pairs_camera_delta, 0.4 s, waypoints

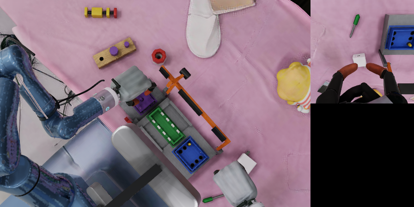R 204 218 1216, 21 -2 98, -65 -75 12, 18, tips 28 106 111, 23 120 137, 4 69 73, -14 77 68, -33 79 67. L -41 -19 1328, 17 33 93, 76 -65 9, 25, tips -18 95 116, -2 118 148, 7 71 81, 25 77 72, 45 80 77. Camera 1374, 0 -15 -99

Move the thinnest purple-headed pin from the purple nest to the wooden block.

R: position x=+0 y=+0 z=+0 rotation rx=+0.0 ry=+0.1 rz=+0.0 grip=+6 thumb thumb_x=+0 thumb_y=+0 thumb_z=-1 index index_x=+0 index_y=-1 index_z=+0 ring ring_x=+0 ring_y=+0 ring_z=+0 | L: position x=-1 y=+3 z=+12 rotation rx=-0.2 ry=+0.0 rz=+0.0 grip=-2 thumb thumb_x=+0 thumb_y=+0 thumb_z=+0 index index_x=+0 index_y=+0 index_z=+0 little little_x=+0 little_y=+0 little_z=+0
